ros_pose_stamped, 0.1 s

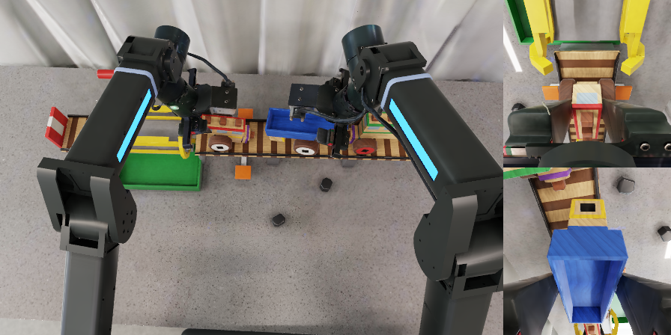R 466 -132 180, 8 30 -95, -98 20 -2, 52. L 499 100 135, -1 -34 -94, 100 -4 0, 31. Camera 150 3 845, 33 1 -94, -1 -100 -1
right_pose: {position: {x: 0.4662, y: -0.1322, z: 0.1796}, orientation: {x: -0.627, y: 0.764, z: 0.090, w: 0.127}}
right_gripper: {position: 0.0520}
left_pose: {position: {x: 0.4987, y: 0.0999, z: 0.1350}, orientation: {x: 0.712, y: 0.681, z: -0.124, w: 0.119}}
left_gripper: {position: 0.0312}

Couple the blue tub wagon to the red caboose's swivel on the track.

right_pose: {position: {x: 0.4661, y: -0.1321, z: 0.1794}, orientation: {x: -0.627, y: 0.763, z: 0.090, w: 0.127}}
right_gripper: {position: 0.0114}
left_pose: {position: {x: 0.4987, y: 0.0997, z: 0.1349}, orientation: {x: 0.712, y: 0.681, z: -0.125, w: 0.120}}
left_gripper: {position: 0.0000}
